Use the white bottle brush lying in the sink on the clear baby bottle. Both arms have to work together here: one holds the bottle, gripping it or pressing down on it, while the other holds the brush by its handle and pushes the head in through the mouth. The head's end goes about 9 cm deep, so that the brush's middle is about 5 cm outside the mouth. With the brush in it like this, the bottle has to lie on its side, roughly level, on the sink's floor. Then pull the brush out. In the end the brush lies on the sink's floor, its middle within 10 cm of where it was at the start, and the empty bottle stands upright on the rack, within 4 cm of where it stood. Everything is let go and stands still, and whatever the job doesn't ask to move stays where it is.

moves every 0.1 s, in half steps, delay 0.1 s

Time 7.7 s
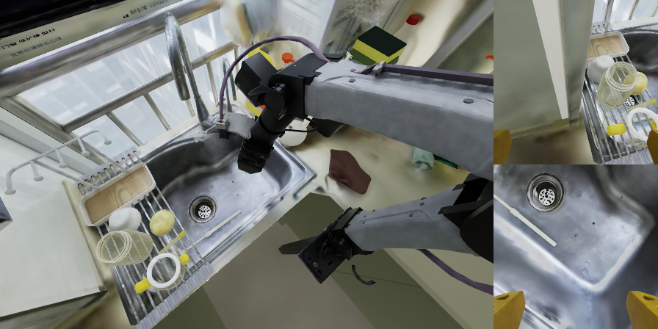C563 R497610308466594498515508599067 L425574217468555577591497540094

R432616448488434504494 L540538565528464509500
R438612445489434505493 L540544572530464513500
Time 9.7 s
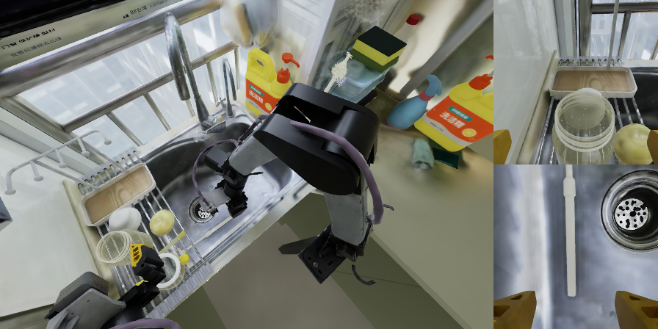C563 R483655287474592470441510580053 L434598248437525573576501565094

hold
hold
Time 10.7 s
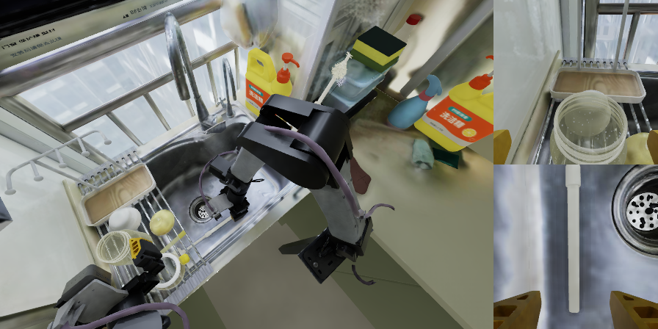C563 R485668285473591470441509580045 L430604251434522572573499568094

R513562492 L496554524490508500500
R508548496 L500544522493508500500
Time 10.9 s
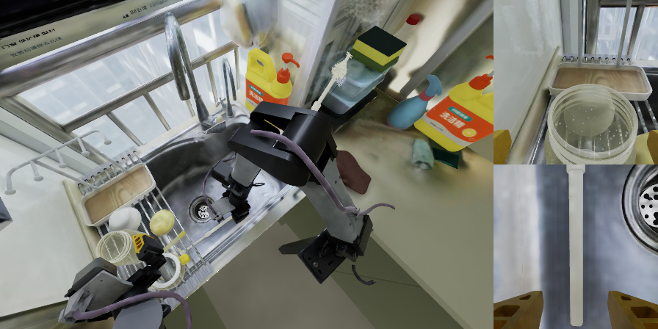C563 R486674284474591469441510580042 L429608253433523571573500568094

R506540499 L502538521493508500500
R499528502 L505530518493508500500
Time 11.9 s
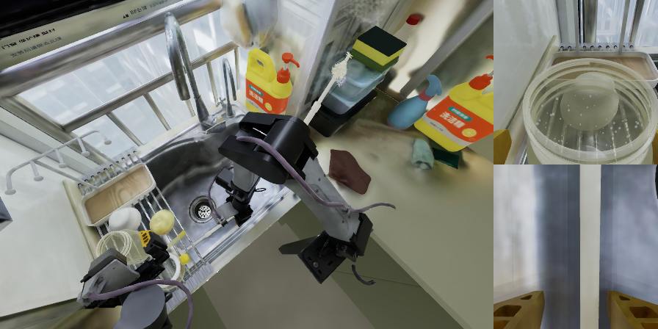C563 R487681283475592468441511580042 L428614255435525572574503567094

R493498507 L506498509
R498500503 L505498506
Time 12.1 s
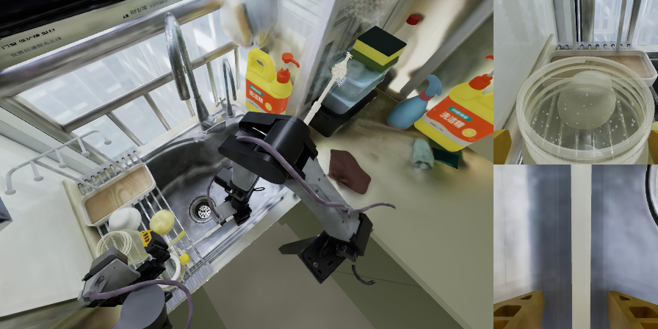C563 R487681283474591469440510580042 L428615256436526572575503566094

L504496505
L504494505
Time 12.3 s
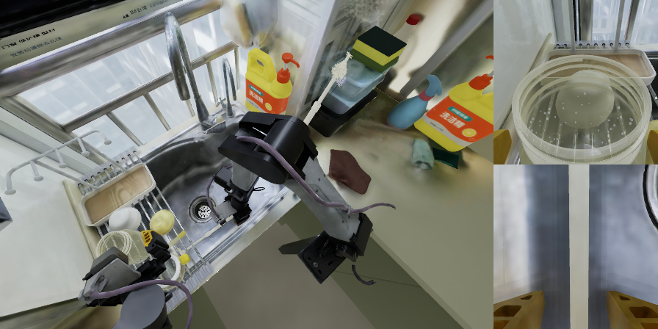C563 R487681283474591469440510580042 L429615256436526573576502566094

L502496504
hold
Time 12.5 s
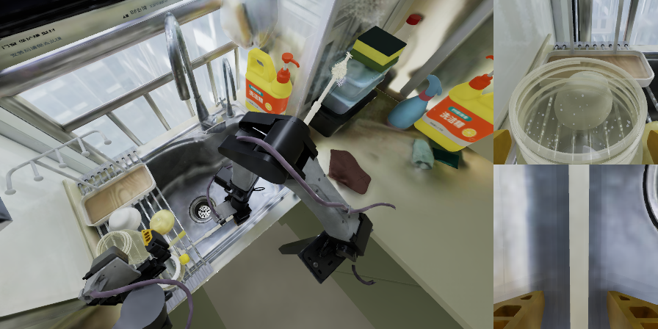C563 R487681283474591469440510580042 L429614256436525573576502566094

hold
hold
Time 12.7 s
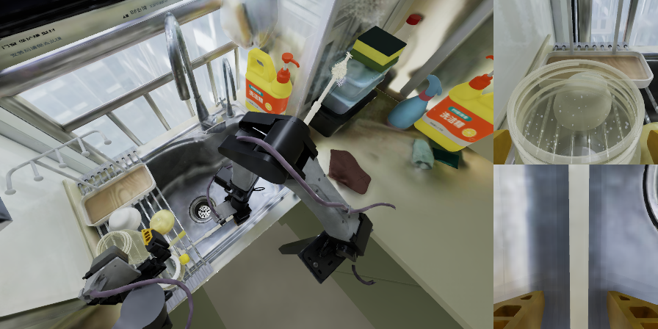C563 R487681283474591469440510580042 L429614256436525573576502566094

R501500503500500500460 L500500500500500500460
R501500503500500500460 L500500500500500500460
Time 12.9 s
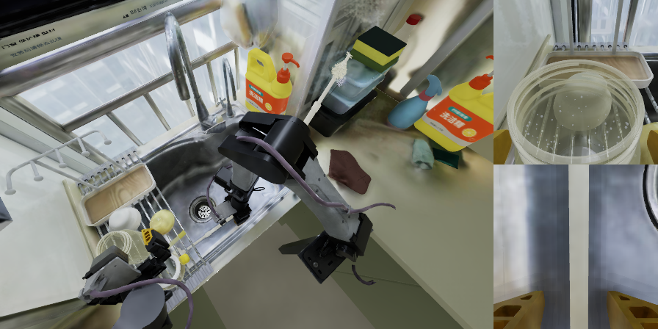C563 R486681283474591469440510580017 L429614257436525573576502566075

R501500503500500500482 L500500500500500500460
R502500501500500500486 L500500500500500500460
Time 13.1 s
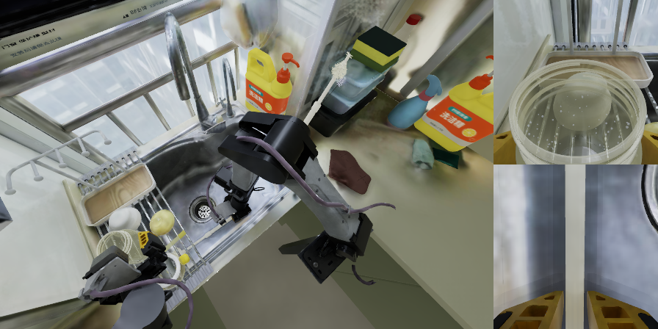C563 R486681284474591469440510580015 L429614257436525573576502565075

R502500501500500500486 L500500500500500500460
R502500501500500500486
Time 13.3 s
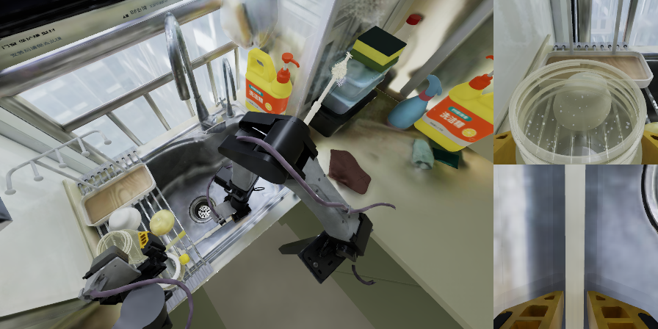C563 R486681284474591469440510580015 L429614257436525573576502565075

R502490504 L499486497
R505478506501500498490 L499472497
R509470516504498498490 L499446494
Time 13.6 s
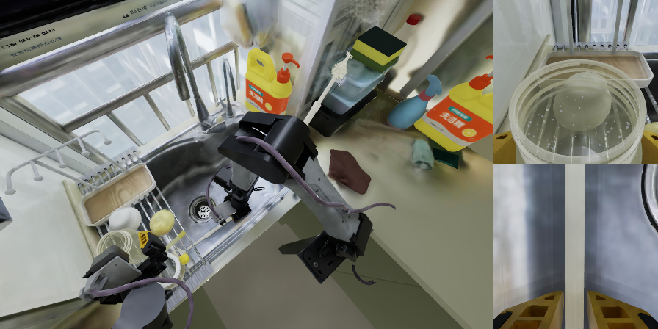C563 R487680283475591468441511580015 L429614256436527572575504565075

R509462526507496497490 L502418497
R509456543512496501490 L516390509507506497490
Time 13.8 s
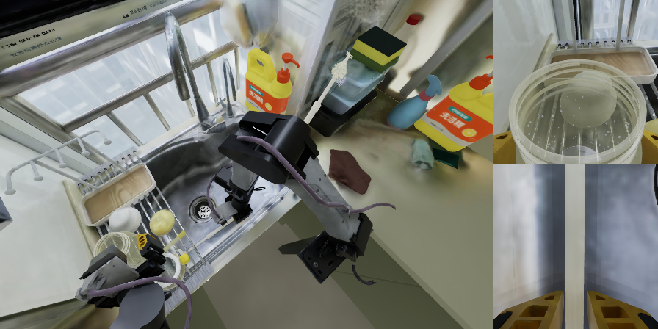C563 R489680283479592467440515579015 L428611255436529571575508565075

R507452553516496501490 L529380515503514499490
R508448562518494503490 L556394532489530502490
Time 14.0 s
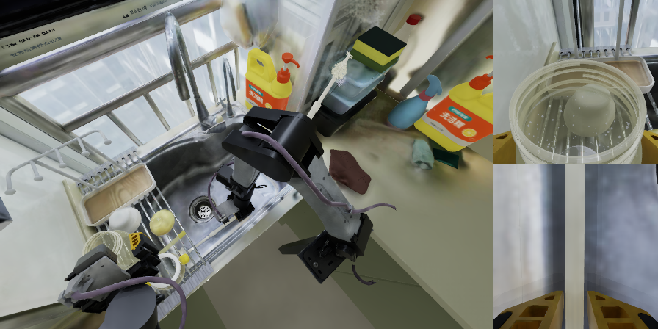C563 R491678286481593469440514579015 L429602256436529571576508564075

R509446565519492501490 L583412545474546506490
R511446571520490502490 L603444559465560508490
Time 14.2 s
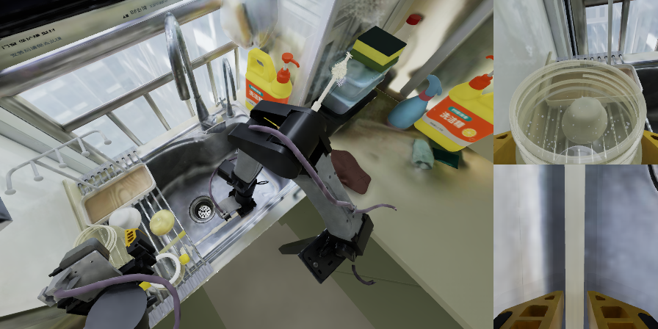C563 R494675289483594471440514579015 L433596258442535574581515557075

R512446574522490500490 L611464565461566507490
R517446577523490499490 L615492570458570508490
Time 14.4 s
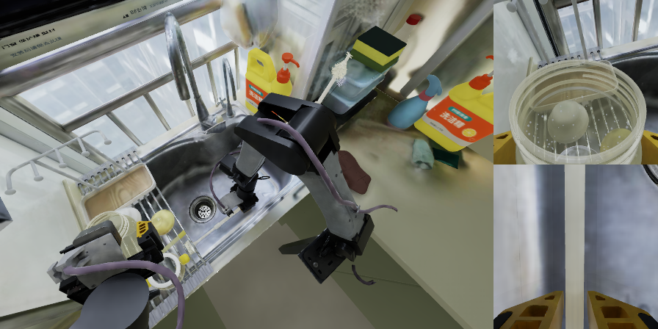C563 R496672293486595473439513578015 L440591263452542577588521543075

R519446579524488497490 L621516574455572508490
R520444580524488497490 L617540577459570506490
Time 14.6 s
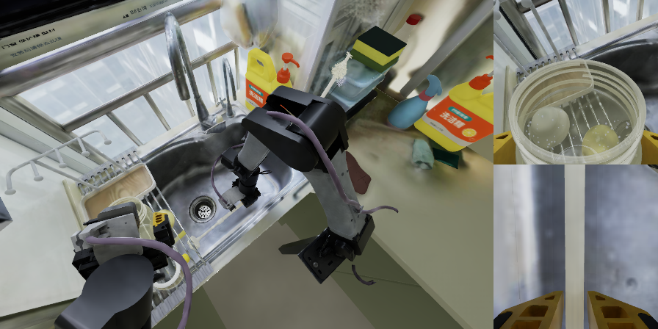C563 R498670298489597476438512577015 L448593270464551578593527525075

R520444580526488498490 L612552578463566504490
R520444580526488498490 L600566574468560500490
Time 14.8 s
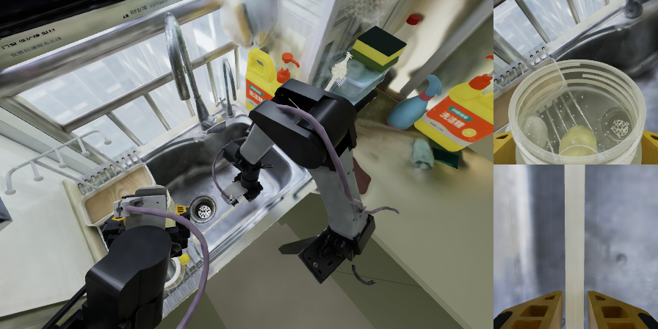C563 R501667303492598480436510576015 L457597276476559577595530507075

R522446576525488495490 L589574572472554495490
R522448574523488494490 L576584570474546492490
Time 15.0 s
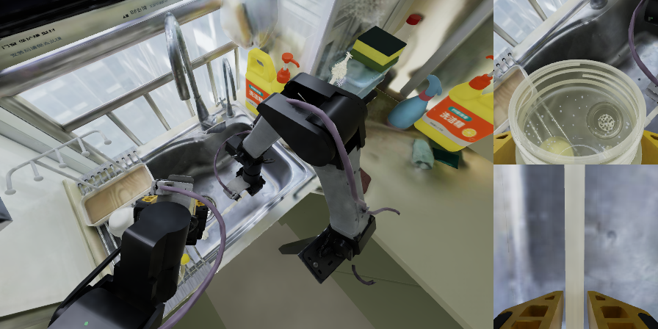C563 R503664307494599484435508575015 L464604282487566574595529491075

R523448572523488494490 L565592572474542492490
R521450568523488494490 L555604565466540493490
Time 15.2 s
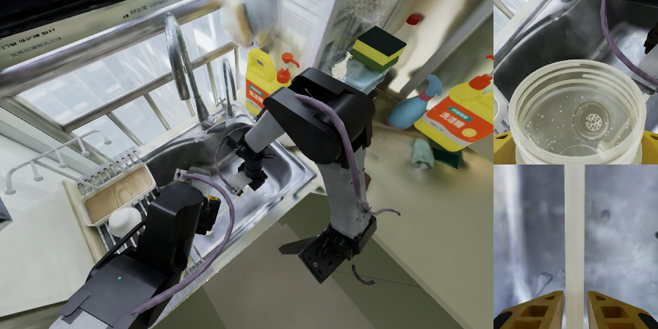C563 R506662312498599487433508574015 L469612288495572569595526480075

R519450567522490496490 L549614556457540495490
R518454561521490495490 L533608533444540503490
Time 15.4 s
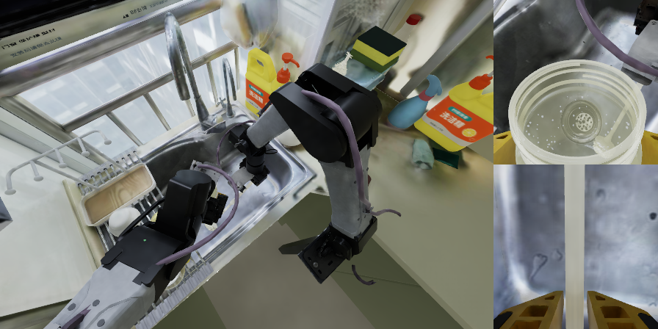C563 R508660315500600491432507573015 L472623293500581558592522469075

R516456557519492496490 L523596513438540508490
R513460551518492498490 L509574494439538514490
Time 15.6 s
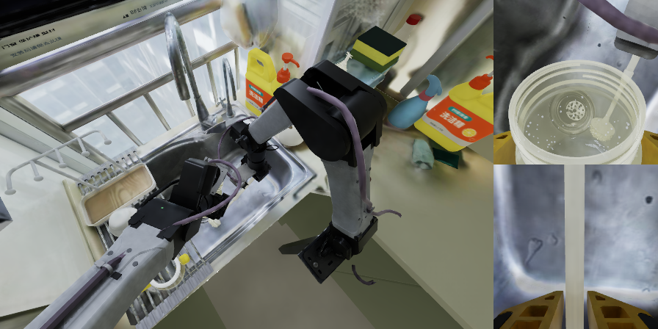C563 R509659319502600494430506571015 L472634292500592538589518457075

R511460544516494499490 L499560487444534514490
R508464537513496499490 L485558475447532517490
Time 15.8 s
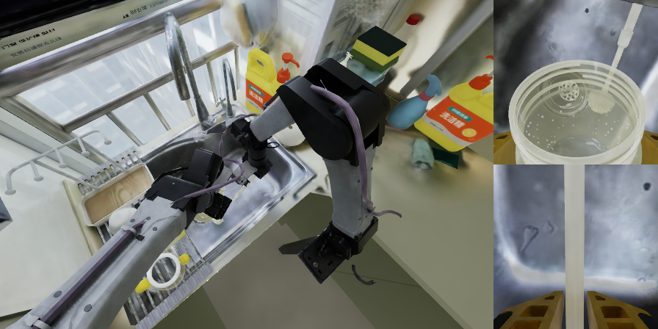C563 R511658321504600496429505571015 L472639289497598519584513447075

R503468534513496499490 L476562468450530516490
R501470527512498501490 L464574458455526515490
